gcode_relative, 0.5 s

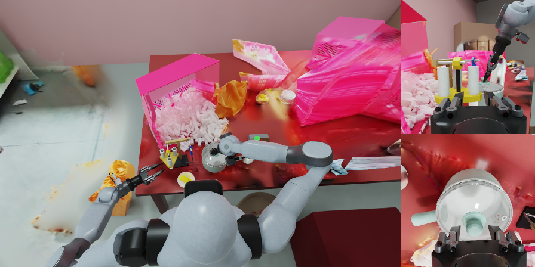R 513 -110 135, 40 14 -91, -34 94 0, 54. L 414 197 166, 49 -87 0, -87 -49 0, 38. Camera -115 19 1256, 56 -4 -83, -6 -100 0

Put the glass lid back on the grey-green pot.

T1 G91 G1 X-23.7 Y-8.5 Z54.1 A-0.1 B0.0 C0.0 S54.1
T2 G91 G1 X0.0 Y0.0 Z0.0 A0.0 B0.0 C0.0 S39.0
